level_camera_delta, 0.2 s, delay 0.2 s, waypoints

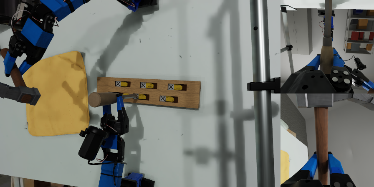R -467 343 49, -61 0 -79, -25 -95 19, 16. L -284 500 -22, 3 1 100, -100 4 3, 29. Camera 699, -38 93 -1, 93 38 0

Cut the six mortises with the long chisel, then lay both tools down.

R547490482498484499484 L489513499500497500471
